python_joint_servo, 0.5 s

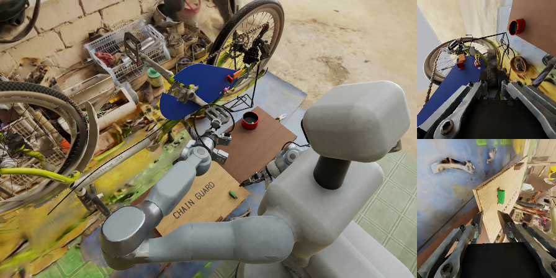R joints -78 38 -9 106 -83 18 0, 271 -65 177, 37 73 -58, 10 59 80, 35. L joints -39 -39 91 -122 15 11 0, 464 -73 536, 47 -81 -35, 1 40 -92, 16. Camera -18 423 1436, 41 -36 -84, -67 -74 0
right.servo_j([-1.359, 0.659, -0.157, 1.842, -1.455, 0.312, 0.002])
right.gripper.move(0.035)
left.servo_j([-0.680, -0.673, 1.595, -2.127, 0.265, 0.186, -0.001])
left.gripper.move(0.016)

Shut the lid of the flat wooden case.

right.servo_j([-1.369, 0.629, -0.145, 1.839, -1.444, 0.317, 0.032])
right.gripper.move(0.034)
left.servo_j([-0.678, -0.671, 1.601, -2.120, 0.272, 0.188, 0.002])
left.gripper.move(0.000)
